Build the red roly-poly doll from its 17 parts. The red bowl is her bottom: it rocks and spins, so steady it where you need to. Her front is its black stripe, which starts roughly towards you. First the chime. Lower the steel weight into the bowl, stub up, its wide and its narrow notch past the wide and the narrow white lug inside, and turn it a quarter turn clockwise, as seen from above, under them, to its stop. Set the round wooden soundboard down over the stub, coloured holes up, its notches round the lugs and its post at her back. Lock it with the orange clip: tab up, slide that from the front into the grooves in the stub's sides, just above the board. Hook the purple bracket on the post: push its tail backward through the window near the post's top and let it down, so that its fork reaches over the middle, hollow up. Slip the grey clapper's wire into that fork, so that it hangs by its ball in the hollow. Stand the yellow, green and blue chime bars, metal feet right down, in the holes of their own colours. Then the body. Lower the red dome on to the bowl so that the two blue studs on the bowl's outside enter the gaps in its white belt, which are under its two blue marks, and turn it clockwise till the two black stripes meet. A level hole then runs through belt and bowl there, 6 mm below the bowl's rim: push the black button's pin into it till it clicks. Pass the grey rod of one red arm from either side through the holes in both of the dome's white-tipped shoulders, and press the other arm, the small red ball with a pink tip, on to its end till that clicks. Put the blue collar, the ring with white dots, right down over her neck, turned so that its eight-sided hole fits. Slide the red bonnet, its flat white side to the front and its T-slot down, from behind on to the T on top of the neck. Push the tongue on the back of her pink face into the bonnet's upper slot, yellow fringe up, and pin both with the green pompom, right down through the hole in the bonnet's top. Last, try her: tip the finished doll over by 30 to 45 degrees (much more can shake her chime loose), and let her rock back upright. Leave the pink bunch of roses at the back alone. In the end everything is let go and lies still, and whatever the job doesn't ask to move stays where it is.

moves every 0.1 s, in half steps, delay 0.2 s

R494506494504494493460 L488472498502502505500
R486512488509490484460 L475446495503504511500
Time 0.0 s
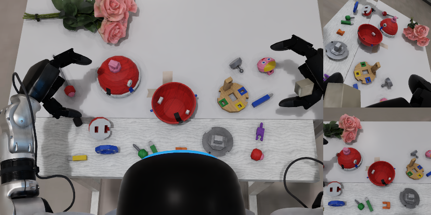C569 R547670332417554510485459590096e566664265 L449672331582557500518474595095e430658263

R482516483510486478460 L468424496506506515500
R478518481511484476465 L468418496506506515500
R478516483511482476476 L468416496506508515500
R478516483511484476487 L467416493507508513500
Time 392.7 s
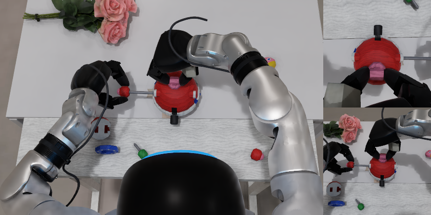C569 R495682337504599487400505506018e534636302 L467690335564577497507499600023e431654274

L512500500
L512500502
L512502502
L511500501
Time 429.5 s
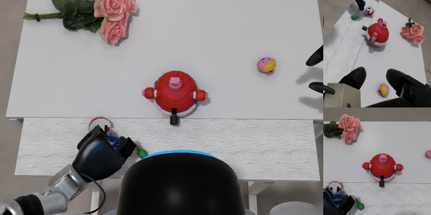C569 R561660328418556512484458589030e581633265 L459698306501587550593481531048e420644259

L546458537473476471490
L551456540473476471490
L556454543473478471490
L558454544473478471490
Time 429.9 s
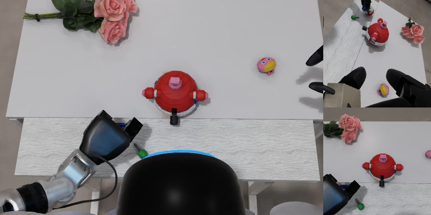C569 R561660328418556512484458589030e581633265 L466692311509593536583473548048e420644262

L559452547474476472490
L558452548474476472490
L554452551476474473490
L552454550475474475490
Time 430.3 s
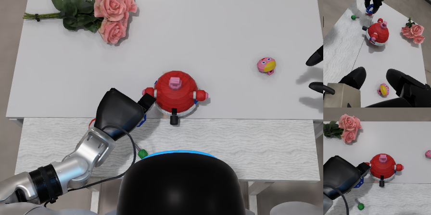C569 R561660328418556512484458589030e581633265 L476685319520595522571470564048e424648268

L549458548475474475490
L544460548475474475490
L539464545476474473490
L534468542478474474490
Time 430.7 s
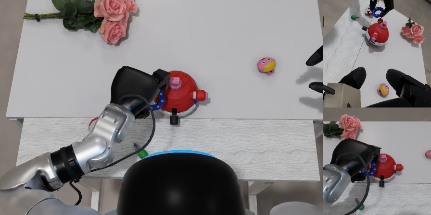C569 R561660328418556512484458589030e581633265 L486679326532594510557472578048e432652277

L519476531485482482490
L517478528486482483490
L516478525486482481490
L519476524487484482490
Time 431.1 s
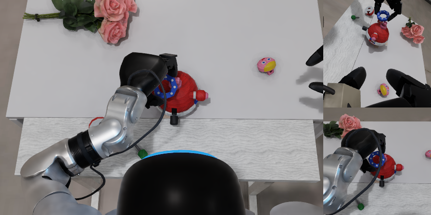C569 R561660328418556512484458589030e581633265 L492676331543590502543478588048e439655282

L512480523486482481490
L514482519487482479490
L514482517488484480490
L509484517487482479490
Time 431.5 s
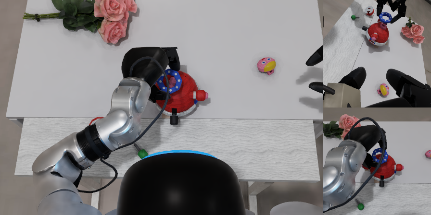C569 R561660328418556512484458589030e581633265 L495675334552586498531484594048e444656285

L507488516483480477490
L507492513479478472490
L504498509477476471490
L502496508486484481490
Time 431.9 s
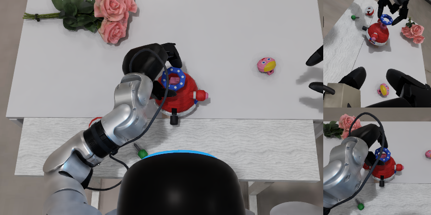C569 R561660328418556512484458589030e581633265 L496675336562578495519492598048e448657285

L503490506497492489490
L501486507
L503486506
L504484505
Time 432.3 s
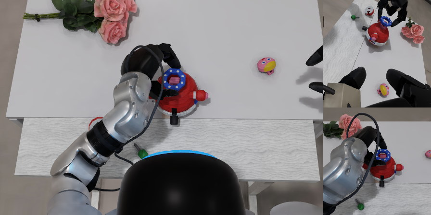C569 R561660328418556512484458589030e581633265 L496676336569572493510500600048e450659284

L504484505
L505488503
L503490502
L503494502
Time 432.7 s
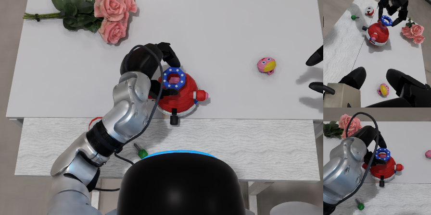C569 R561660328418556512484458589030e581633265 L496676336570571494509499600048e450659284

L502496501
hold
hold
hold
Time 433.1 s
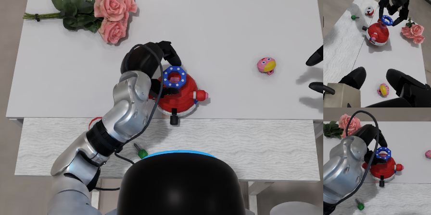C569 R561660328418556512484458589030e581633265 L497675337571571495510498600048e450659285

hold
L500500500497500501490
L500502500
L501506498
L498512499
L501512498
L501514498
L502512497
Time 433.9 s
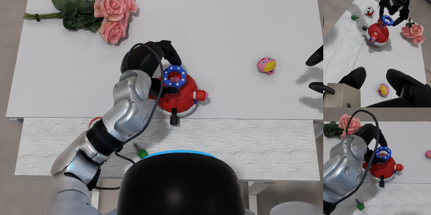C569 R561660328418556512484458589030e581633265 L497675337570571495509498600048e450659285

L502514497
L502512497
L502512497
L501512498
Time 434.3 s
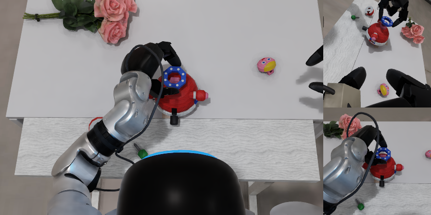C569 R561660328418556512484458589030e581633265 L497676337570571495509498600048e450659284

L502514497
L500516496
L500514496
L502514497
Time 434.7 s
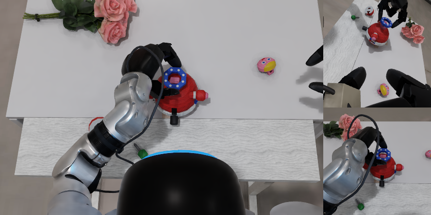C569 R561660328418556512484458589030e581633265 L497677337570571495509498600048e450660284

L502514497
L501514498
L502514497
L502514497
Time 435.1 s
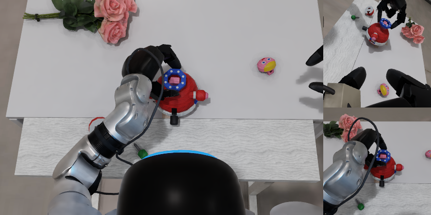C569 R561660328418556512484458589030e581633265 L497679337570571495509498600048e450660283

L500514496
L500514496
L502514497
L502516497
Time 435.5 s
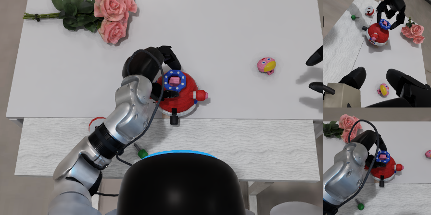C569 R561660328418556512484458589030e581633265 L497680337570571495510498600048e451661283

L499516497
L500516496
L499512497
L499510497
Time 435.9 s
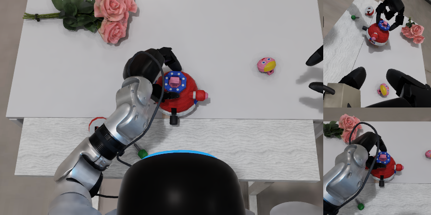C569 R561660328418556512484458589030e581633265 L497682337570571495510498600048e451661282

L499508497
L499506497
L499506497
L499506497
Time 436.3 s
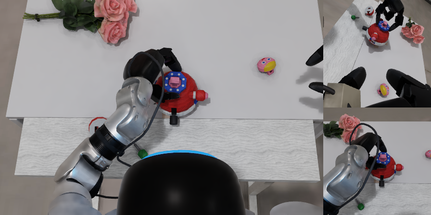C569 R561660328418556512484458589031e581633265 L497682337570571495510498599048e451661282

L499504497
L499504497
L500500500500500500490
hold
L501498498
hold
L500498500500500500516
L500498500500500500516
L496494500500500500514
L490488501500500500509
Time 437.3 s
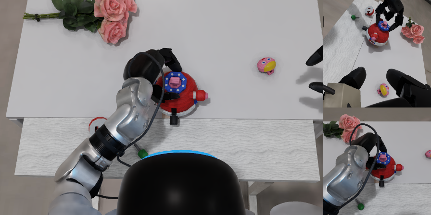C569 R561660328418556512484458589031e581633265 L497682337570571495510498600049e451661282

L486482501500502500507
L484476500501502498506
L482472504501500498505
L482468504502500497505
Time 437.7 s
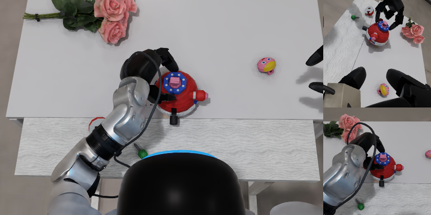C569 R561660328418556512484458589031e581633265 L495682337570572494510499600054e449661282

L488478505
L495482504
L503490504
L503490504
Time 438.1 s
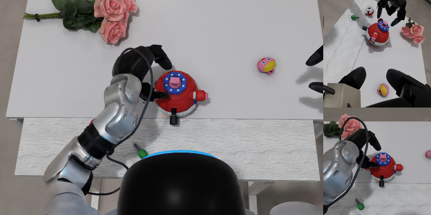C569 R561660328418556512484458589031e581633265 L492679337570571494510499600054e447660282

L503490504
L501490503
L501492503
L501496503
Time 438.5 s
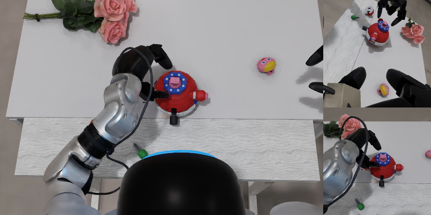C569 R561660328418556512484458589031e581633265 L492678337570571494510499600055e447660282

hold
hold
hold
L474490490508502502511
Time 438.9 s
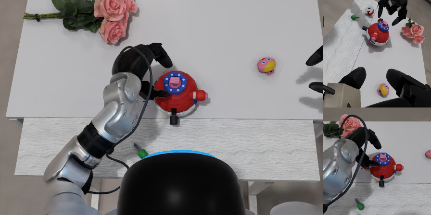C569 R561660328418556512484458589031e581633265 L492677337571571494510498600055e446659282

L446480481514502503511
L441474478517504503509
L446486474520506502507
L442504468523506504506
L434514466526506503505
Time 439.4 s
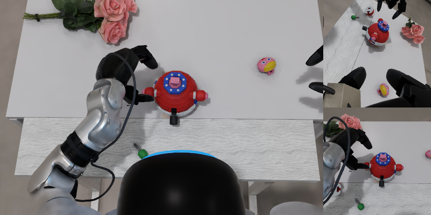C569 R561660328418556512484458589031e581633265 L483675334569573499511492599060e439659277

L436514467529508502505
L438516468529508502500
L438518468528506504500
L437524469528506504500
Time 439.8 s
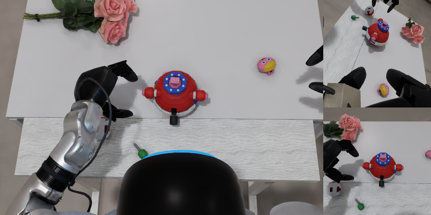C569 R561660328418556512484458589031e581633265 L471680328566575506514480597061e431659264

L435526468528506504500
L439528470526504503500
L454520479519504504500
L464522482514502503500
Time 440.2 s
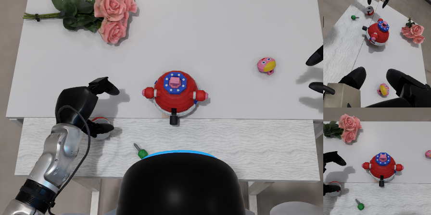C569 R561660328418556512484458589031e581633265 L461684322565574515518466592062e427656253

L469526482511502504500
L470530481511502504500
L473526483509502505500
L478524481505502503500
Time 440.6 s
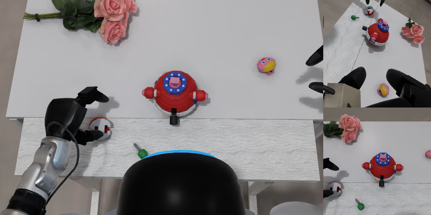C569 R561660328418556512484458589031e581633265 L455688320564573522520457588062e426655250

L483524481503500502500
L484522484503500502500
L484522484
L484522484501500503500
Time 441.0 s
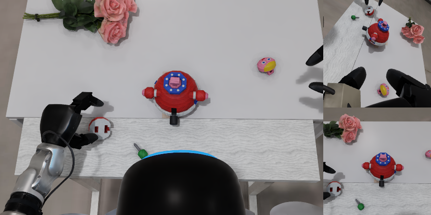C569 R561660328418556512484458589031e581633265 L452690318564573525522452585062e426655250

L487518486
L491514488
L494510490
L496508491
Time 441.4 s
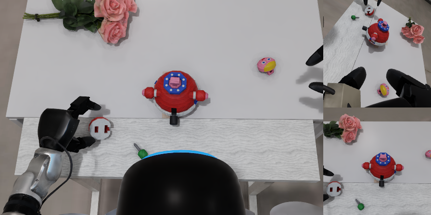C569 R561660328418556512484458589031e581633265 L450692317563573527523450584062e426656250

L496508491
L495508493
L495508493
L497508494
L498504495
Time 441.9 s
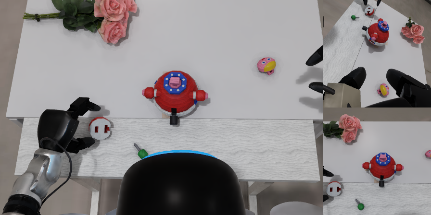C569 R561660328418556512484458589031e581633265 L450693317563573527523450584062e426656250

L499502497
hold
hold
hold
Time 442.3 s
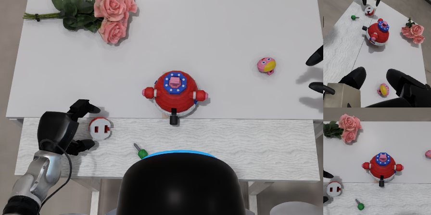C569 R561660328418556512484458589031e581633265 L449694316563573526522451584062e426656249

L499512502504502500500
L501524503
L500530500503502502500
L504526497
L507520499
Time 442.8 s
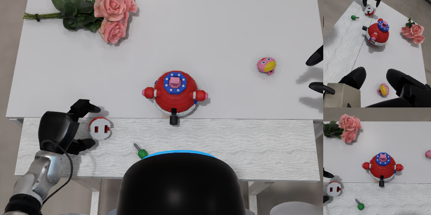C569 R561660328418556512484458589031e581633265 L449695317563573527523449583062e427657251

L511518501
L508514502503500499500
L508512502
L510512503
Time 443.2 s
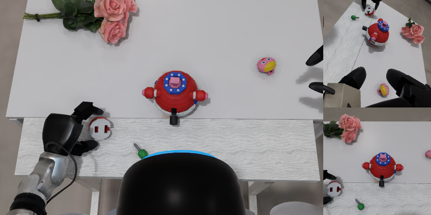C569 R561660328418556512484458589031e581633265 L450699317562573528523449583062e428658252

L511510501
L507508499
L504504500
hold
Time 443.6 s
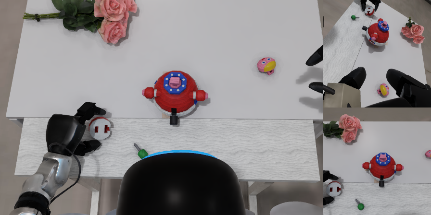C569 R561660328418556512484458589031e581633265 L451700317562573529523448582062e429660253

hold
hold
hold
hold
